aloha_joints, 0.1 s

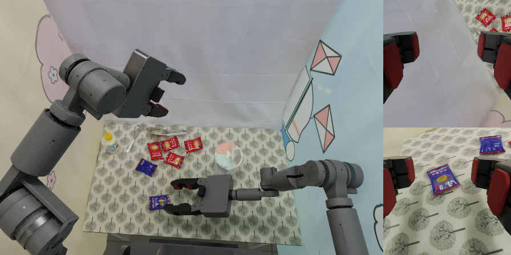R joints 2 93 100 82 -91 -51 26, 325 116 86, 4 88 -47, 96 -17 -22, 106. L joints -81 106 -122 46 -4 82 85, 574 115 535, 50 -29 -82, -65 50 -57, 106. Camera 37 11 1261, 49 3 -87, 6 -100 0
[-1.407, 1.851, -2.131, 0.807, -0.068, 1.423, 1.486, 1.00, 0.039, 1.631, 1.754, 1.431, -1.586, -0.893, 0.449, 1.00]

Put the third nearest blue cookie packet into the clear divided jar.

[-1.412, 1.851, -2.135, 0.811, -0.072, 1.418, 1.484, 1.00, -0.036, 1.623, 1.755, 1.355, -1.625, -0.931, 0.425, 1.00]
